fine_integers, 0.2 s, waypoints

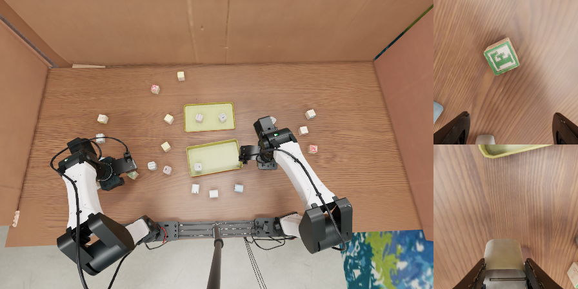R 249 -190 106, 1 -4 -100, 100 -7 1, 29. L 207 368 102, 2 -3 -100, -90 -44 0, 59. Camera 65 1 932, 29 -1 -96, -4 -100 0
24903,-18960,10610,22718,21164,-288,2942,20684,36841,10178,26489,-16544,517,5876

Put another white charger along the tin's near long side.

25602,-16211,11505,22601,21318,75,1858,20738,40063,11284,26545,-16823,497,6004
